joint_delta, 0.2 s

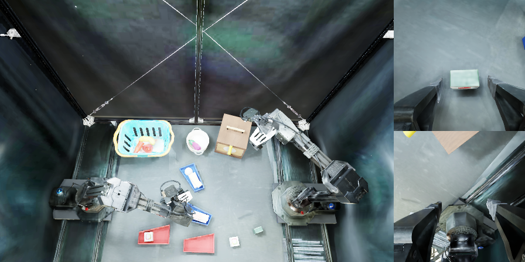R joints -49 -13 10 0 94 0, 208 -282 253, -2 -3 -100, 67 -75 1, 62. L joints -12 35 5 31 90 -149, 32 123 24, 63 42 -66, 56 -83 1, 62. Camera -222 7 1252, 43 -1 -90, 1 -100 2

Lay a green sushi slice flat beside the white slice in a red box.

R500500500500500500501 L500500500500499500493
